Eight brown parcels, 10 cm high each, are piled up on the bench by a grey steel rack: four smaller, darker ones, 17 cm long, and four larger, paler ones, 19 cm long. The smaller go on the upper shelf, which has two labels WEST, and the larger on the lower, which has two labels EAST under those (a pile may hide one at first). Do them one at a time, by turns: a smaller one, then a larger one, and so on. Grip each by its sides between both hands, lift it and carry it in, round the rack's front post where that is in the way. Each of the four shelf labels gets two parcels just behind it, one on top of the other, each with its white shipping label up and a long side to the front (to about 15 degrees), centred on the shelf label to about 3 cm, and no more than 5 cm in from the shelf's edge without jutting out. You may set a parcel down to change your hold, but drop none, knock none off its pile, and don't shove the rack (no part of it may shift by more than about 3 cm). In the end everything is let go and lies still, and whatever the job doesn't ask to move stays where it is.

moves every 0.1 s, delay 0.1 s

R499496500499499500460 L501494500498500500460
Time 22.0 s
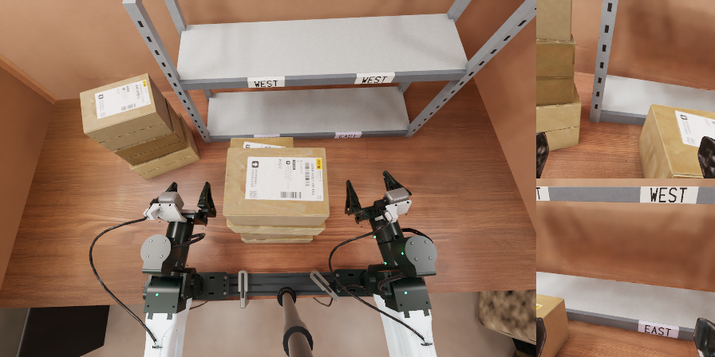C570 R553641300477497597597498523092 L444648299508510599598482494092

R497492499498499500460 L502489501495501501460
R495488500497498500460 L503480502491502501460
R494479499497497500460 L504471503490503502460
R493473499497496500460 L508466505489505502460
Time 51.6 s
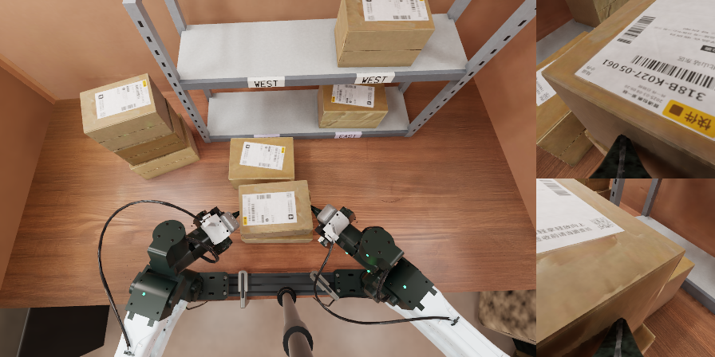C570 R520654285433528569565476572000 L475652282565542563561520423000

R481464483501486506500 L516467489500510492500
R485474486501488505500 L512482491499508494500
R485480486501488505500 L513488490499509495500
R484479485502487505500 L513487490500509495500
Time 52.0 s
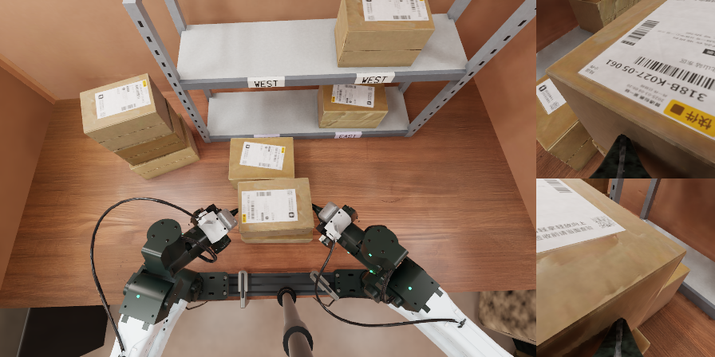C570 R520650286434528569565477572000 L475648283565541564562519424000

R484479486502487505500 L513487490500509495500
R484479486502487505500 L513487490500509495500
R484479486502487505500 L513487490500509495500
R484479486502488505500 L513487490500509495500
R485480486502488505500 L513487490500509495500
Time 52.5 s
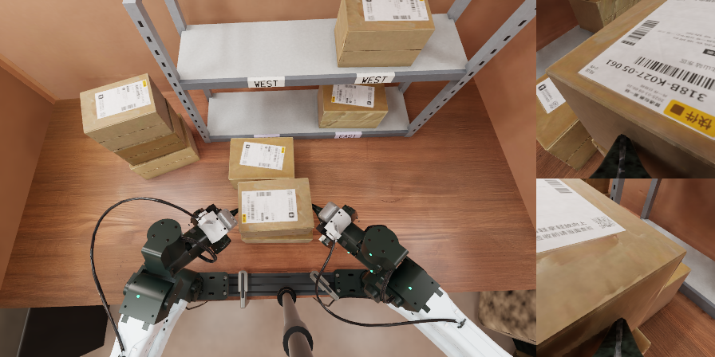C570 R520650285433528569565477572000 L475648282565541564562519424000

R485480486502488505500 L513487490500509495500
R487482488501490504500 L510490492499507496500
R490484490501492503500 L508493493499505497500
R490483490501492503500 L508492493499506497500
R490483490501492503500 L508491494500506497500
R489483491502492504500 L508490494500506497500
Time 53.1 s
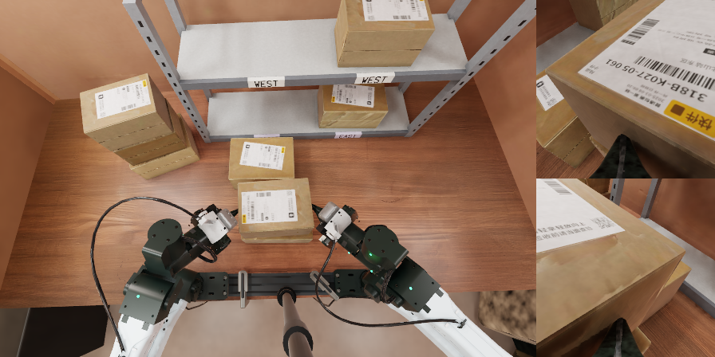C570 R520650285433529569565477572000 L475649282565542563563517424000

R489483491502492504500 L508490494500506497500
R490484491502492503500 L508490494501506497500
R489484491502492503500 L509489495501506497500
R490486491501492503500 L508489495501506497500
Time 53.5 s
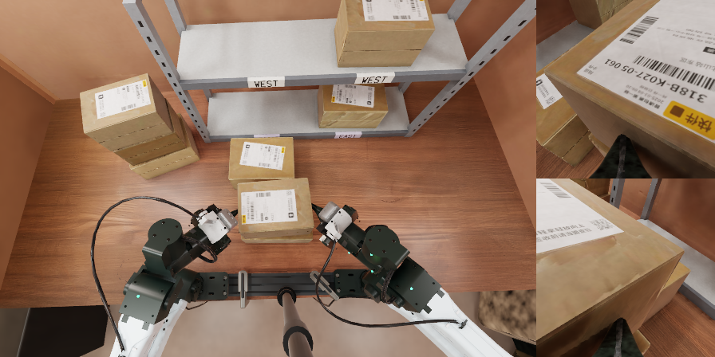C570 R520649285433528569565477572000 L475649282565543563563517424000

R490492491500492502500 L508490495501505497500
R490496491500492502500 L508490494501505497500
R490497491499492501500 L508490494501505496500
R491497491499492501500 L508489494502506497500
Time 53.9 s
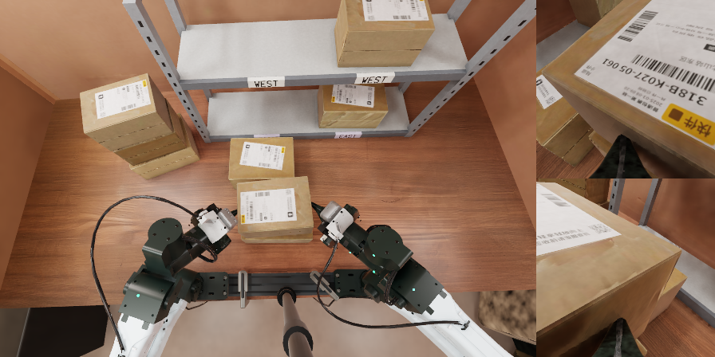C570 R520647285433526569565477572000 L475649282565543563563517424000

R491497491499492501500 L508490494502506497500
R491497491500492501500 L508490494502506497500
R491497491499492501500 L508490494502506497500
R491498491499492501500 L508490494501506497500
R491498491499492502500 L508490494501506497500
R491498491499492501500 L508489494502506497500
R491498491499492501500 L508489494502506496500
R491493491499493502500 L508483494501505496500
R492488491499493502500 L507477494499504496500
R494476494498494503500 L509465496500504495500
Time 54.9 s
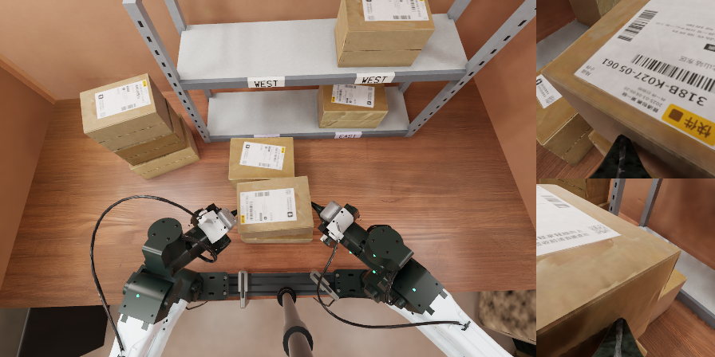C570 R520646285432525569565477572000 L474648282565544563563516424000

R495468497498496503500 L510456499501503494500
R499457503497499504500 L513445507501502492500
R503452508497501504500 L516438512501502492500
R508448515497503505500 L521435521501501491500
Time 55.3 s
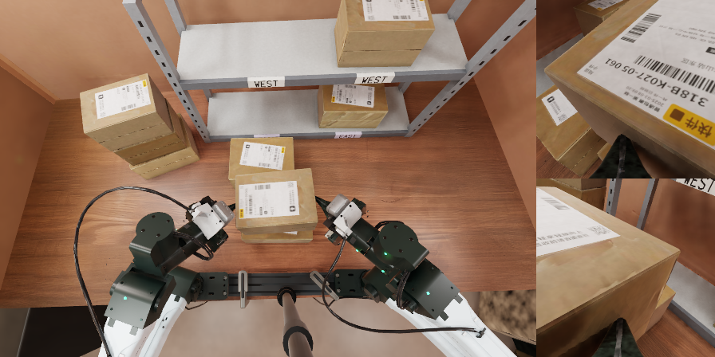C570 R521633287433524571568479571000 L476635284565542563564514425000

R510447520497504506500 L523434527501500490500
R512449523497504507500 L524436533500499489500
R513451525497504507500 L524439536499498489500
R515454528497503507500 L526442538499497488500
